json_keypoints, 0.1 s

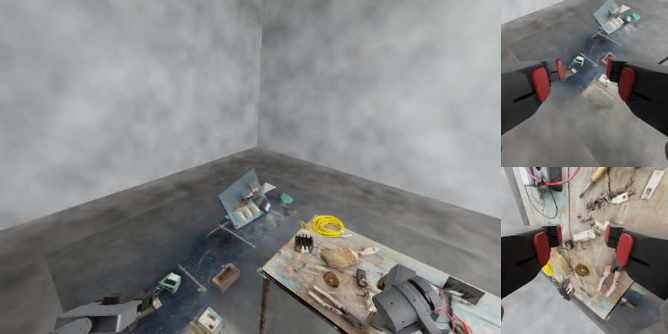R 654 -497 55, 50 -28 -82, -65 50 -57, 106. L 702 437 -8, 74 4 -67, 2 -100 -3, 106. Base. Camera 121 1 824, 92 -2 -40, 0 -100 3
{"right": {"points": [593.6, -463.9, 152.8, 695.1, -528.9, 90.8, 613.2, -465.9, 18.7]}, "left": {"points": [613.7, 432.2, 72.8, 703.8, 373.9, -10.0, 700.8, 499.8, -6.1]}, "base": [0.0, 0.0, 0.000]}

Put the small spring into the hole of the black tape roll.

{"right": {"points": [591.9, -465.0, 153.0, 693.5, -529.8, 91.1, 611.7, -467.0, 19.0]}, "left": {"points": [613.7, 432.4, 72.7, 703.8, 374.1, -10.1, 700.9, 500.0, -6.0]}}
